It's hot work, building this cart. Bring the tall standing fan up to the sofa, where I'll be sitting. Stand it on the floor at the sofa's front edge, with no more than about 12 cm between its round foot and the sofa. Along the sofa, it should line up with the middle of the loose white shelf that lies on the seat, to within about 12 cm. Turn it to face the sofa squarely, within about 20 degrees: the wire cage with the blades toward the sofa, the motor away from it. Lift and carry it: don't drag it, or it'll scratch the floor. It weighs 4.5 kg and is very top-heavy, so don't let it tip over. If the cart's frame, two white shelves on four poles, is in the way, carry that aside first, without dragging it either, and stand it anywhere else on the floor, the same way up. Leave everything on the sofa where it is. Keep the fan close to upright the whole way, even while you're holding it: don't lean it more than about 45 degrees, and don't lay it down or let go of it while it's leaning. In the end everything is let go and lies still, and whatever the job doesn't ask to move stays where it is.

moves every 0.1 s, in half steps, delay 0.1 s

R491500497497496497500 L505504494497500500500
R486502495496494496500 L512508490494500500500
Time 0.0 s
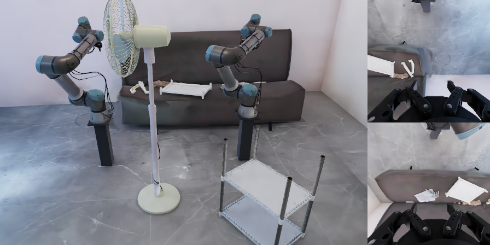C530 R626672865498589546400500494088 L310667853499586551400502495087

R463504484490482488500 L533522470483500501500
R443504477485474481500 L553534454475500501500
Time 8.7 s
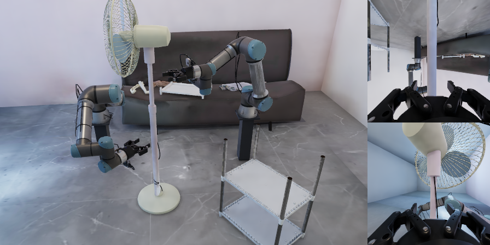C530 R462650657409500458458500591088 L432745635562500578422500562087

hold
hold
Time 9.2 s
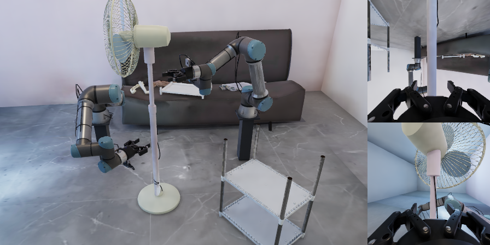C530 R461650657409500458458500591088 L432745635562500578422500562087

R441500472500500500480 L537500548
R408500458 L556496571
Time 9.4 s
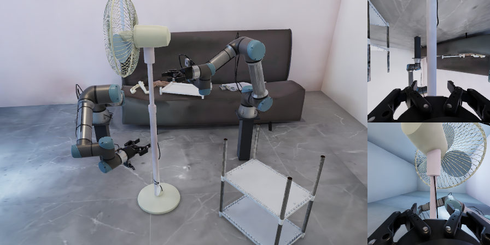C530 R460650656409500458458500591082 L433746636562500578422499562087

R385500448500500500491 L570494589
R372500441 L579496600
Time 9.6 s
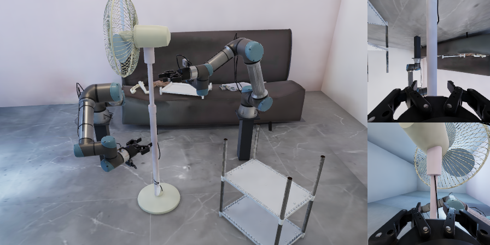C530 R455650654409500458458500591068 L436746639562500578422499562087

R386500449 L568496588
R406500457 L558496573
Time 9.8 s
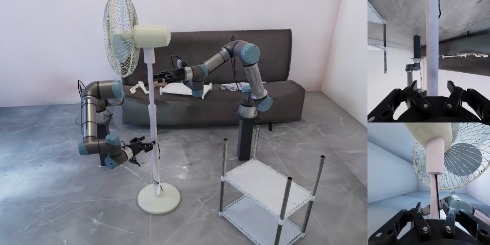C530 R448650651409500458458500591068 L440746645562500578422499562087

R438500473 L539496550
R464500483 L524496530
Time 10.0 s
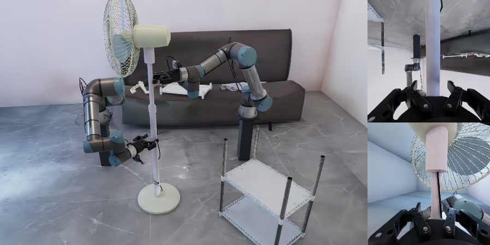C530 R441650648409500458458500591068 L444746650562500578422499562087

R481500491 L512494517
R490500496 L506494508
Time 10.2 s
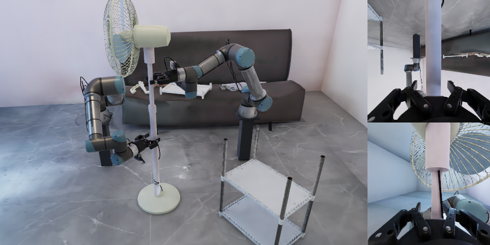C530 R439650647409500458458500591068 L446746652562500578422499562087

R496500499 L503494503
L501496501
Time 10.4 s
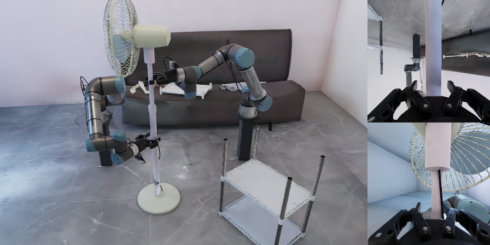C530 R438650646409500458458500591068 L446746653562500578422499562087

hold
hold
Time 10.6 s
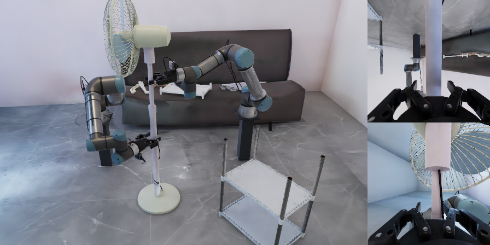C530 R438650646409500458458500591068 L446745653562500578422499562087

hold
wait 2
R503500500500500500460 L499500499501500499478
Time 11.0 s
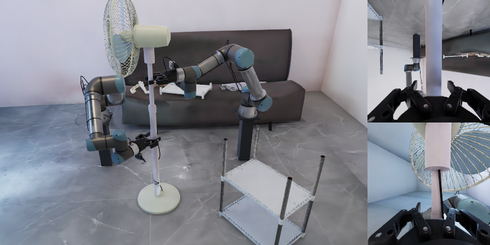C530 R438651646409500458458500591068 L446745653562500578422500562087

R503498500500500500460 L499500499501500499478
R501498499500500500460 L499500499501500499478
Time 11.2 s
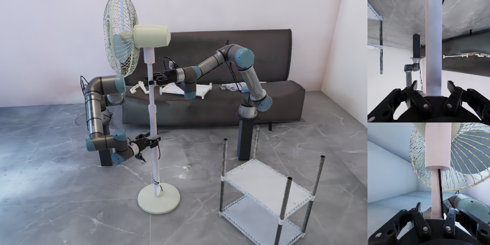C530 R438651646409500458458500591068 L446745653562500578422500562087

R501496499
R500498500500500500460 L500504500500500500493
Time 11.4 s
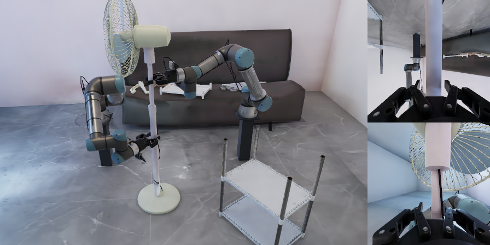C530 R438651646409500458458500591049 L446745653562500578422500562069

R500498500500500500460
R499498501500500500464
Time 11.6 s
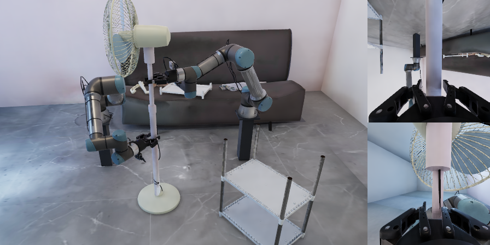C530 R438651646409500458458500591037 L446745653562499578422500562065

R499498501500500500464
R499498501500500500464
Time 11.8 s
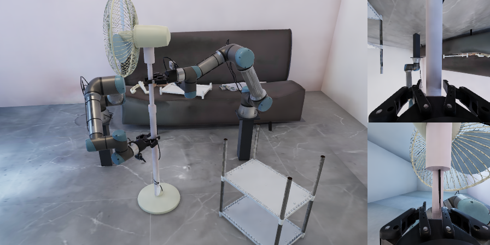C530 R438651646409500458458500591037 L446745653562500578422500562066

hold
hold
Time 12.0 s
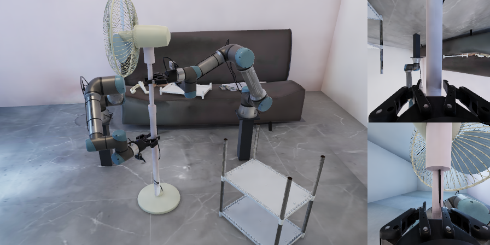C530 R438651646409500458458500591037 L446745653562500578422500562066

hold
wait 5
L499498499500500500460
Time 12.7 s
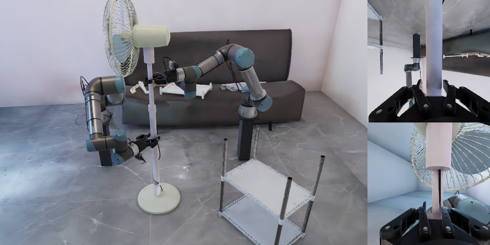C530 R438651646409501458458500591037 L446746653562500578422500562066

L499498499500500500460
L499498499500500500460
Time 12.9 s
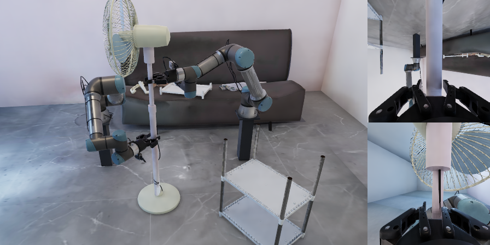C530 R438651646409501458458500591037 L446745653562500578422500562066

hold
L499500499500500500460
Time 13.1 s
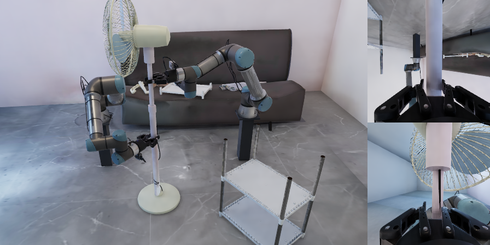C530 R438651646409501458458500591037 L446745653562500578422500562045

L501500499500500500462
L501500499500500500463
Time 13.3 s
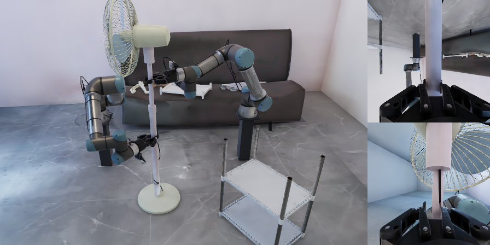C530 R438651646409501458458500591037 L446745653562500578422500562037

L501500499500500500463
hold
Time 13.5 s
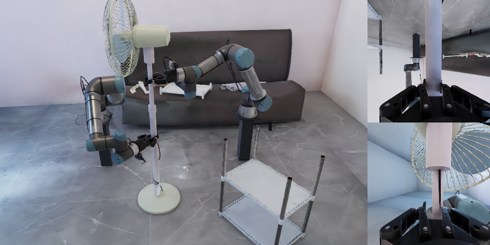C530 R438651646409500458458500591037 L446745653562500578422500562037

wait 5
R500498500
R503494500 L501500499
R503492500499500501490 L501498499
R503488500
R503488500 L500496500
R503486500 L500496500
R503486500 L500496500
R503486500 L499494501
R504484498 L499494501
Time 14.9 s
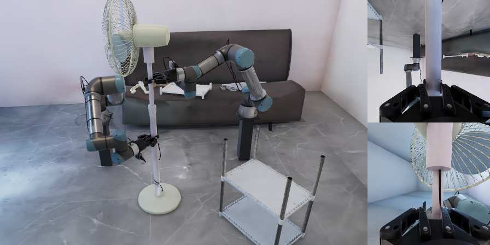C530 R438650646409500458458500591037 L447745653562500578422500562037

R504484498 L499492501
R504482498 L499490501
R504480498 L499488501
R506478500 L497488500
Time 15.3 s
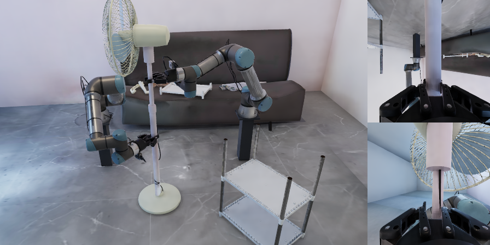C530 R438650646409501458458500591037 L447745653562500578422500562037

R506478500 L497488500
R506478500 L497486500
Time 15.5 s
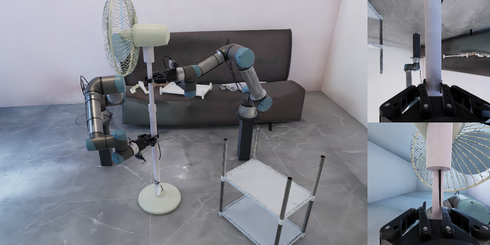C530 R438649646409501458458500591037 L447744653562500578422500562037

R504476498 L499486499
R504474498 L499484499
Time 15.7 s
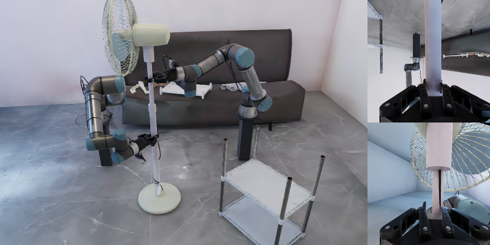C530 R438649646409501458458500591037 L447744653562500578422500562037

R504474498 L497484500
R504474498 L499482501
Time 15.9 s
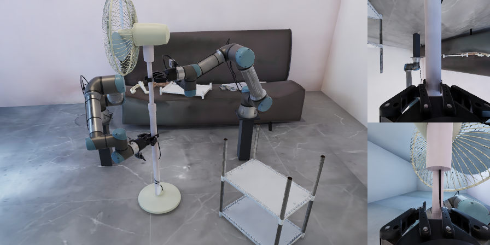C530 R438648646409501458458500591037 L447743653562500578422500562037

R504474498 L499482501
R504474498 L499484501
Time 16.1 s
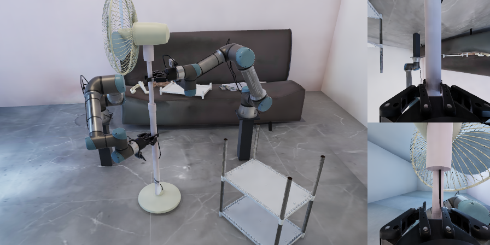C530 R438647647409501458458500591037 L447742653562500578422500562037

R504476498 L499484501
R504478498 L497488500
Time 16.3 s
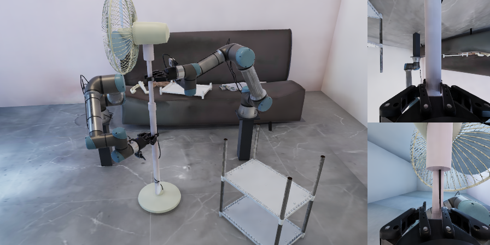C530 R438647647409501458458500591037 L447741653562500578422500562037

R506482500 L497490500
R506484500 L499494499
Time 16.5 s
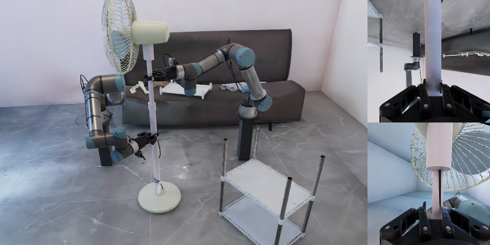C530 R438646647409501458458500591037 L447741653562500578422500562037

R506486500 L499494499
R506486497 L499496499
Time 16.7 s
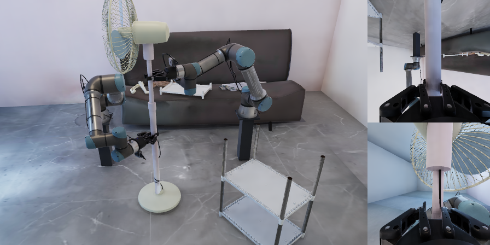C530 R438646647409500458458500591037 L447740653562500578422500562037

R506488497 L499496501
R506488497
R504488498
R504488498
R504488498
R504488498
R504488498
R504488498
R506488497
R506488500499500504490 L500496503
R507486501 L502496504500502500490
R512484508499504504490 L506494511500504500490
R515482516499506504490 L509492517500506500490
R521482525499508501490 L515492525500510500490
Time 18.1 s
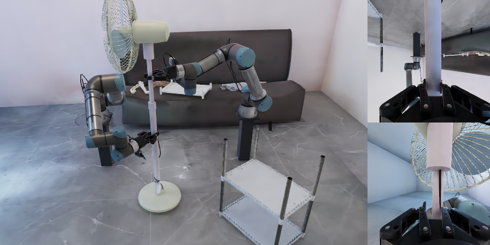C530 R438645647409500459459500591037 L447740653563500578422500563037

R525480532499512501490 L520488532500512500490
R531478540499514501490 L524488539500514500490
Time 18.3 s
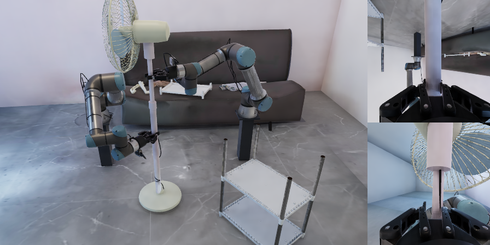C530 R438645649408500461461500592037 L448740654564500577423500564037

R534476545499516501490 L529486546500516500490
R536476550499516501490 L530486550500516500490
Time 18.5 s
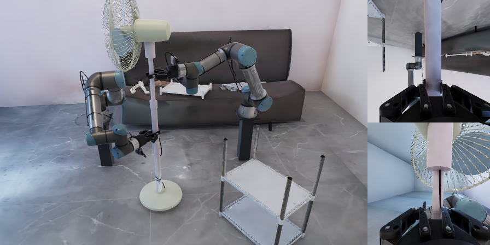C530 R440644651407500464464500593037 L449739657567500575425500567037

R537476554499516501490 L532486554500518500490
R536478555499516501490 L532488554500518500490
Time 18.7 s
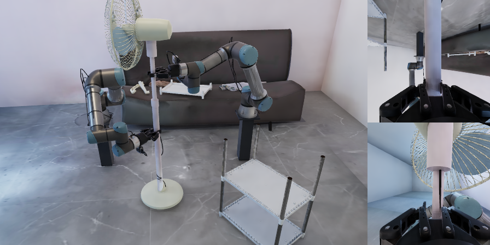C530 R441644654406500467467500594037 L451738659569500572428500569037

R537478557499516501490 L533488555500518500490
R537480554499516501490 L532492554500518500490
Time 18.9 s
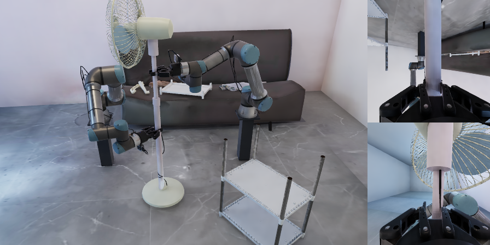C530 R443643658404500471471500596037 L453738663572500569431500572037

R537482554499516501490 L533494555500516500490
R537486554499516501490 L530496555500516500490
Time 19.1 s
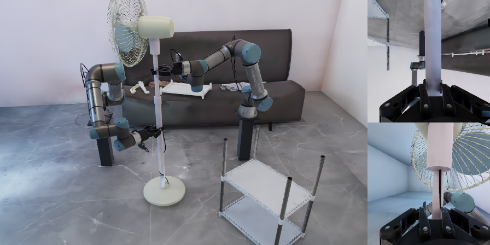C530 R445642661403500474474500597037 L455737666575500567433500575037

R536486555499516504490 L530498555500516500490
R536488555499516504490 L529498557500516500490
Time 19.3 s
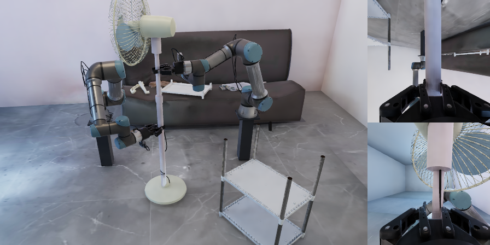C530 R447642665403501478478500597037 L457737669577500564436501577037

R536488555499516504490 L529500557500516500490
R536488555499516501490 L529500557501516501490
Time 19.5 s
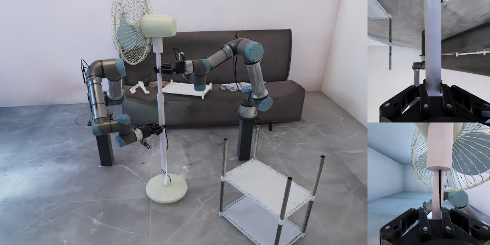C530 R448642668402500481481500598037 L459737672579500561439501579037

R536490555499514501490 L529500557500516500490
R535490554499514501490 L528500556500514500490
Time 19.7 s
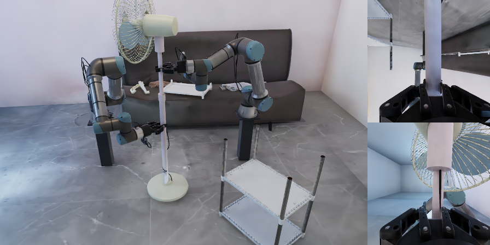C530 R450642672401500485485499599037 L461737675581500558442501581037

R535490554499514501490 L528500556500514500490
R532490554499514501490 L528500556500514500490
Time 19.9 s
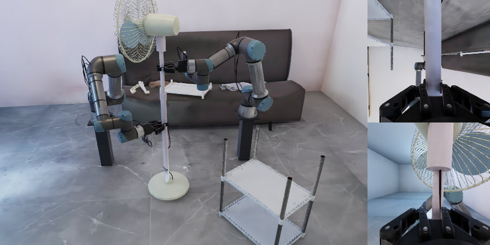C530 R452642675401500488488499599037 L463737678583500555445500583037

R530490555499514501490 L528500556500514500490
R530490555499514501490 L525500556500514500490
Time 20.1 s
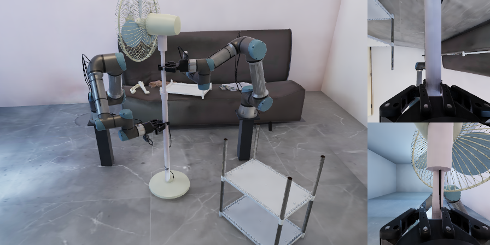C530 R454642679400500491491499600037 L465737681585500553447501585037

R530490555497514503490 L525500556500514500490
R530490555497514503490 L525500556500514500490
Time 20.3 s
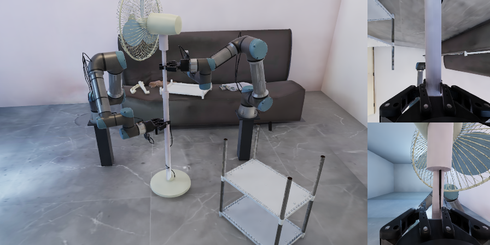C530 R455642682400500494494499600037 L466737685586500550450501586037

R530490555497512503490 L525500556500514500490
R530490555499512501490 L525500556500512500490
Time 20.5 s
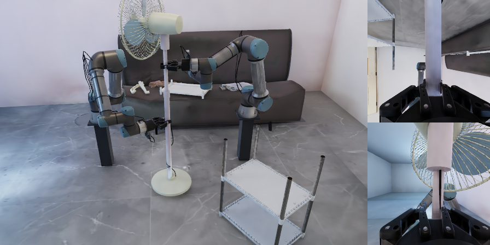C530 R457642686400500497497500600037 L468737688588500547453501588037

R530490555499512501490 L525500556500512500490
R529490554500512503490 L525500556500512500490
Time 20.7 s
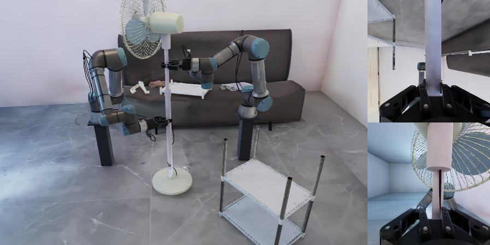C530 R458642689400500500500500600037 L469737691589500545455501589037

R530492555500514503490 L525502556500514500490
R529492557500514503490 L525502556500514500490
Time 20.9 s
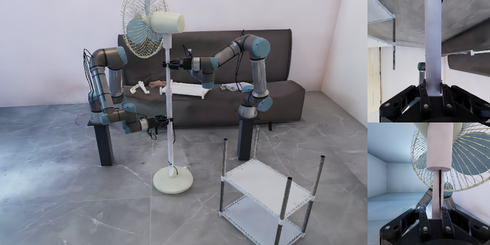C530 R460642693400500503503500600037 L471737694591500542458501591037

R529492557499514501490 L525502559501514501490
R530492558499514501490 L525500559500514500490
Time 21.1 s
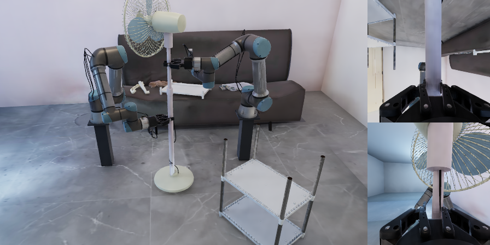C530 R461642696400500506506499600037 L472737697592500540460501592037

R529492560499514501490 L525500561500514500490
R531492561499514501490 L525500561500514500490
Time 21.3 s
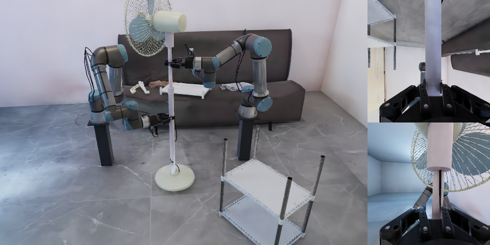C530 R463642700400500509509499600037 L474737700593500537463501593037

R529492563499514501490 L526500563500514500490
R531492564499514501490 L525500564500514500490
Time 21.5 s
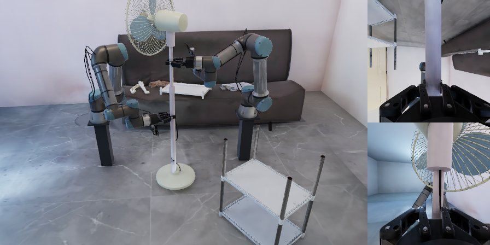C530 R464642704401500512512499599037 L476737704594500534466501594037

R531492564500514503490 L527500566500514500490
R531492567500514503490 L527500568500514500490
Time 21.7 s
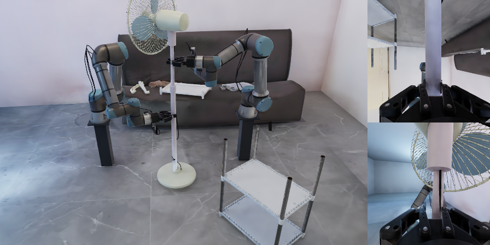C530 R466642707401500516516499599037 L477736707595500531469501595037

R532492568500514503490 L525500570500516500490
R532492571499514501490 L527500571500516500490
